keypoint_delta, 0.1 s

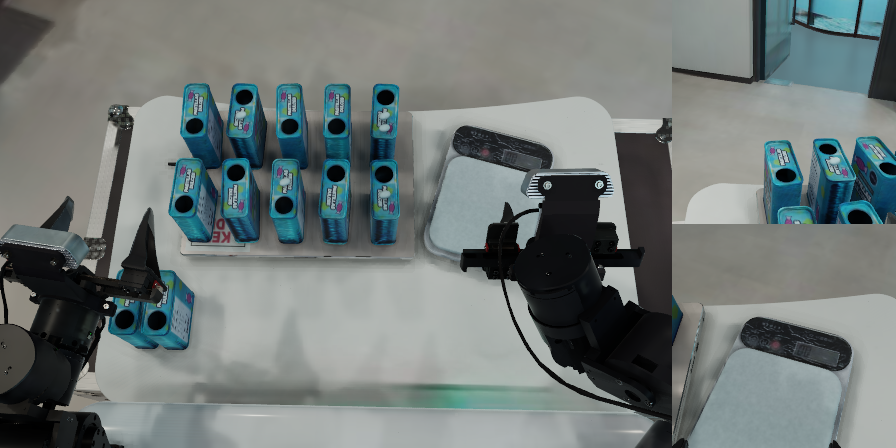R 185 657 260, 0 53 85, 100 2 -1, 52. L -266 632 254, 18 7 98, 98 -8 -18, 88. Camera 872, -4 93 36, 100 4 0

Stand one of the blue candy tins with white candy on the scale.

R440484524508542468499541465
